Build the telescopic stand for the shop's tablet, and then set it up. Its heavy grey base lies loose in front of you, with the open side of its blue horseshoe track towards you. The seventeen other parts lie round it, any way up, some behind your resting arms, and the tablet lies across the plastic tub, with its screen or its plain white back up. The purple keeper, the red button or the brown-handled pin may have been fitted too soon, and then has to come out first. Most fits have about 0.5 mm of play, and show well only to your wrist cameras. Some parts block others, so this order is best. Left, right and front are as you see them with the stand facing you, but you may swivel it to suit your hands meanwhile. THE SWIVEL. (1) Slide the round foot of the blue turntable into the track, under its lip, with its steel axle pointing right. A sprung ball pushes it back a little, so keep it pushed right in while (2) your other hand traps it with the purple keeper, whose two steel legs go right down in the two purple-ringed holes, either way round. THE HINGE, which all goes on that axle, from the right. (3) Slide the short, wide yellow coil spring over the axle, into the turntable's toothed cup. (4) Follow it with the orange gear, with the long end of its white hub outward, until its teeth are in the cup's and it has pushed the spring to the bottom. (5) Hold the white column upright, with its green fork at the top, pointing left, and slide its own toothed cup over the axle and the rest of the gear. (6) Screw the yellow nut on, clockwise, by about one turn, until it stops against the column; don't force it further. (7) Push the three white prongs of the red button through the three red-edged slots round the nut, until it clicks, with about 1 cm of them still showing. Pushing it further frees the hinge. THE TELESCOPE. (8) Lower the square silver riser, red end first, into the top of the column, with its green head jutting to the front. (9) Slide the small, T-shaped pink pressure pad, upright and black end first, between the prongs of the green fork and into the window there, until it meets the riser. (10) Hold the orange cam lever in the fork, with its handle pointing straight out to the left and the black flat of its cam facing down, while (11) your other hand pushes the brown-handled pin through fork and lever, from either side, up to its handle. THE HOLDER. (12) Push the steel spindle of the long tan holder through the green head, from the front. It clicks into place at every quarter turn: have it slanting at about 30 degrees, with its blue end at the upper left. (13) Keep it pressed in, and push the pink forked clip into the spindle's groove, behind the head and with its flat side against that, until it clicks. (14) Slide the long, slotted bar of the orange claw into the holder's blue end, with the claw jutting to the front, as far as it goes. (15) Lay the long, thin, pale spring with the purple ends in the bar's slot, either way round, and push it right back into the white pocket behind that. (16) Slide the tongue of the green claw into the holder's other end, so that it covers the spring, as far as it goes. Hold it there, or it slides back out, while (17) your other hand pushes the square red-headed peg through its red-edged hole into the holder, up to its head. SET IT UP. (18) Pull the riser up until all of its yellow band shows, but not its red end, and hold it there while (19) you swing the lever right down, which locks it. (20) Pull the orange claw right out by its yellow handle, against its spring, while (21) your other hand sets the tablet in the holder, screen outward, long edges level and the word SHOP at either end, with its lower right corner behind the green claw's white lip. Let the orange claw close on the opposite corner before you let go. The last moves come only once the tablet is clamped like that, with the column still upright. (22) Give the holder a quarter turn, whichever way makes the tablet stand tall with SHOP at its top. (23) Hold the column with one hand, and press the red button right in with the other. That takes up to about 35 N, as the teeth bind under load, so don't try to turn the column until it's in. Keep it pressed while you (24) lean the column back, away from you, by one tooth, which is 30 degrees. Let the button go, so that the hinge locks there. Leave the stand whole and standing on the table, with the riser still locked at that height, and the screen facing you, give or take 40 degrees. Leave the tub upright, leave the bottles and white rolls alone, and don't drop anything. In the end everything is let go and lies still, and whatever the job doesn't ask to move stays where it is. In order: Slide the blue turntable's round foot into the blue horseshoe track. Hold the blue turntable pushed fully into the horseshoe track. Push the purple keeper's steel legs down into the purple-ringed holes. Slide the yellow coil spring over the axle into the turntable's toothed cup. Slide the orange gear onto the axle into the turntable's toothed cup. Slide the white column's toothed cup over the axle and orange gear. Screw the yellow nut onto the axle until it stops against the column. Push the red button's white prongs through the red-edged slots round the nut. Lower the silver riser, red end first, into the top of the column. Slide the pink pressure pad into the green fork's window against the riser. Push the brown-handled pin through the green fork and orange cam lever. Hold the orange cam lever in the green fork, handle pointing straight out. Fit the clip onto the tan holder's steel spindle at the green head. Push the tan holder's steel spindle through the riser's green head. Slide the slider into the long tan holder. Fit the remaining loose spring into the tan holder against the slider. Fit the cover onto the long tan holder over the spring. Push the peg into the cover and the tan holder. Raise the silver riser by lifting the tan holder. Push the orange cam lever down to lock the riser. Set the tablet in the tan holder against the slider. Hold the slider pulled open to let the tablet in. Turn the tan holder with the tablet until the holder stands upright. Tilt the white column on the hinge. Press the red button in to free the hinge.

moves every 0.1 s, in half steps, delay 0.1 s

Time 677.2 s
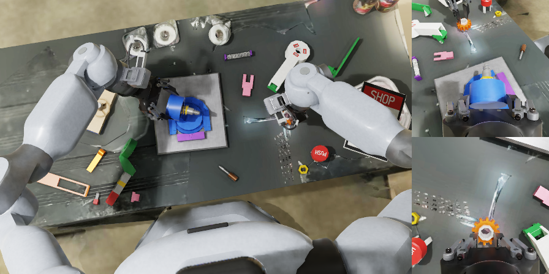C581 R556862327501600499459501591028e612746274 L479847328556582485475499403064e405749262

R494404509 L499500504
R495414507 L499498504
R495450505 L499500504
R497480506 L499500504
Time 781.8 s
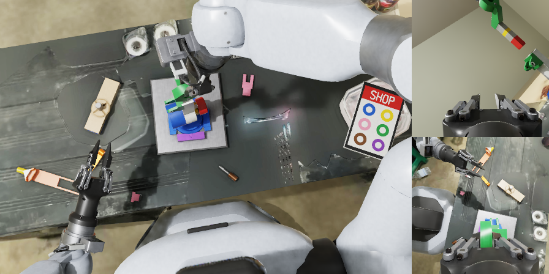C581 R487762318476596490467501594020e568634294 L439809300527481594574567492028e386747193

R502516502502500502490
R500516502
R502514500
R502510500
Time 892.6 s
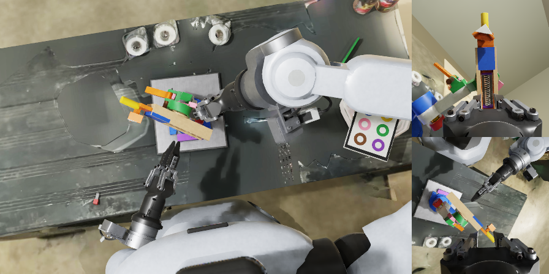C581 R497745304452587498427458446045e618666285 L480801295534504594554417484029e410750162

R553524531507480497506 L454542460494504521500e481462479
R551534525505480497500 L453544468494504521500e489470480
R556536528505480495500 L451552465492504521500
R565540533507478493500e459394467 L451552467492504523500
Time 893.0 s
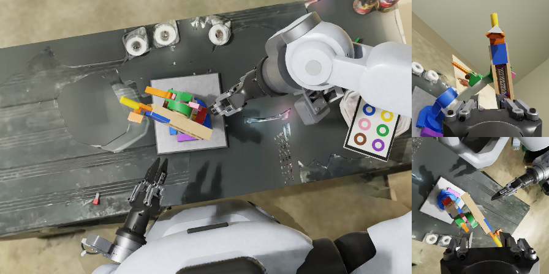C581 R504749309452588495436461433050e620661279 L472808288536511593563424485031e406743159

R567542536505480493500 L449554467492504525500
R541526523503490494500 L467532478495502515500
R533526520503490496500e491490503 L467534478495502515500e504486487
R543534522505480497500e493498505 L460542473495504519500e505486485
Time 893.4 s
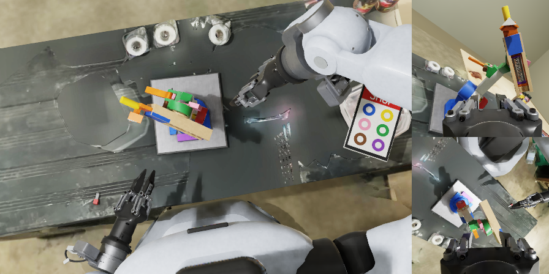C581 R515756314457590492446467423050e616650275 L464816283536520591574434485031e401738158

R556542530505478495500 L447554467492504523500
R533526520502488498500 L465536480495502515500
R529526519502488498500e482486509 L467536480495502515500
R541536523505480497500e471476513 L460544473495504519500
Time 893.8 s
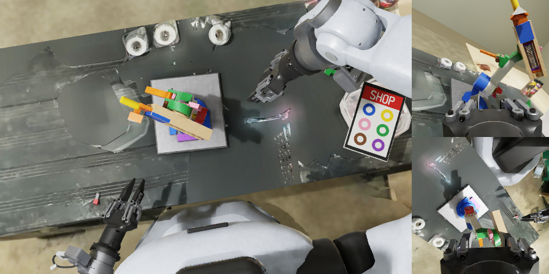C581 R523762318459591489456470415050e615650277 L457824278536528589581443486031e401736156

R556544530505478493500 L449554467492504523500
R533528520503488496500 L465534480496502513500e506494491
R530530517502488498500e469480515 L467532480496502513500e510496488
R539540521505480497500e462478522 L456544472493502519500
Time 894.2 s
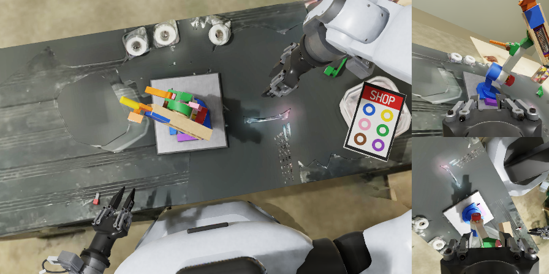C581 R530768323463592488466474410050e612648279 L450831273534535587586452485031e400734156

R556550528505478493500 L447554467492504523500
R533530518503488496500 L467534478495502515500
R531532518503488496500 L465534480495502515500
R537542521507480497500 L458542475495504519500
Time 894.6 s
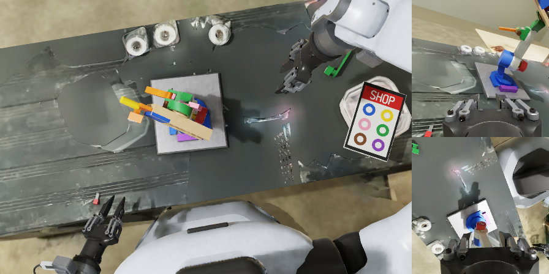C581 R538776327467593487479479405050e607648284 L443840268531543585592464484031e400733155

R547552524505478495500 L447554469492504523500e505502497
R530532515503486496500 L467534482495502515500e509504493
R530534517503486496500 L465534482496500513500
R535544520505480497500 L458544475495504519500
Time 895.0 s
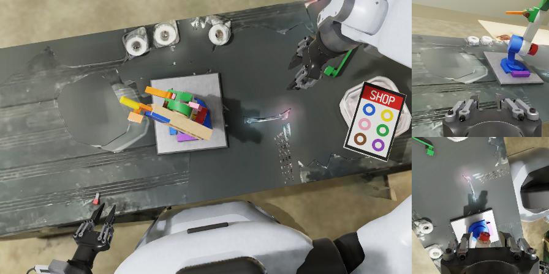C581 R544783331471595486490482402050e606650288 L436847264528549583595474483031e400733155

R545556524505478495500 L447554469492504523500
R528534515503486496500 L467534482496502513500
R528536515503486496500 L469536482496502513500
R535548520507478495500 L461546479495504519500
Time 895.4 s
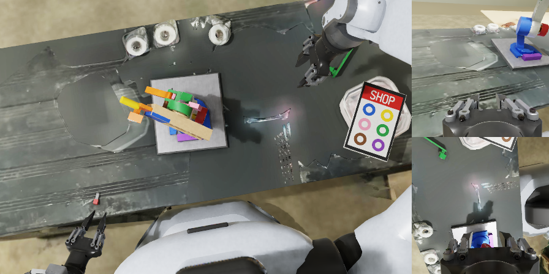C581 R551792335475596486504486401050e603655293 L427855259523556580597486481031e400734156

R543558522507476495500 L454554474492504523500
R541558523505478495500 L467548488493502517500
R542560525505478495500 L481544503496502510500e519530507
R540558525507476495500 L488540512499502508500e521534510
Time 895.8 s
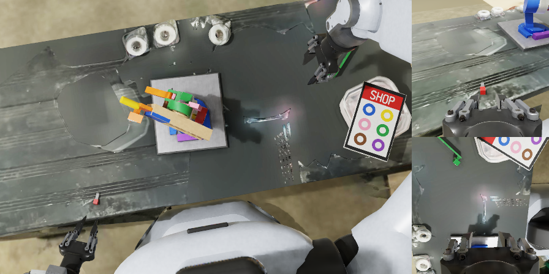C581 R558803339480597486519490402050e601659298 L421864256519561577598497479031e401737157

R539560523507476495500 L487524506
R537562523505476495500 L493508503
R539560521505476495500 L498504498
R538560525507476495500 L498504498
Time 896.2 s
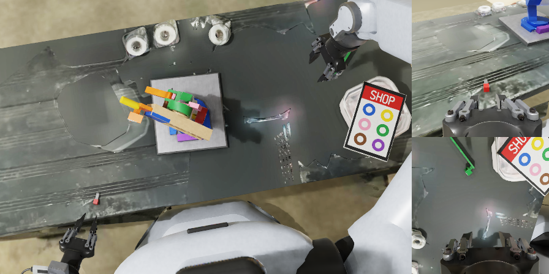C581 R566816344485598488538494408050e597668304 L420867258517562577598500478031e403740158

R539562523507476495500 L500504498
R537562521505476495500
R537562521505476495500
R536562524507476495500
